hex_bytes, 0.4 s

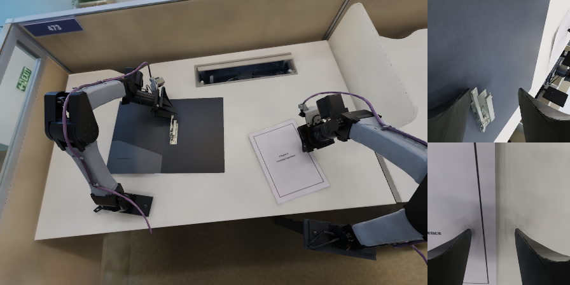R 339 696 219, -6 98 18, 95 0 32, 51. L -233 679 385, 80 60 4, 60 -80 -5, 55. Camera 715, -7 94 33, 100 7 0

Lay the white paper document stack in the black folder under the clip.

80780E7FB7FD80980678E8008008008008008005C6
